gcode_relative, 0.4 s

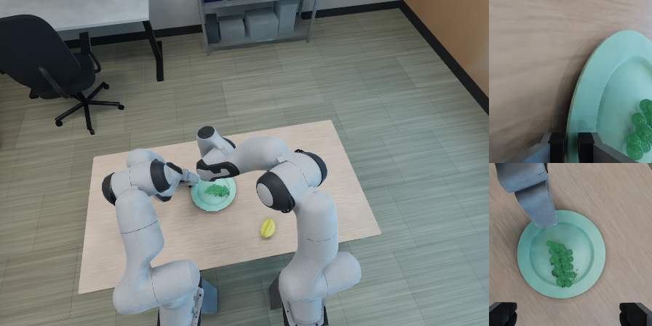R 531 103 245, 0 -1 -100, 90 -44 0, 78. L 546 254 25, -3 -55 -84, -14 -83 55, 10. Camera -92 -20 1358, 50 -2 -87, -5 -100 -1

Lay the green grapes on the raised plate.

T2 G91 G1 X-0.1 Y0.8 Z0.1 A0.3 B0.0 C0.0 S23.0
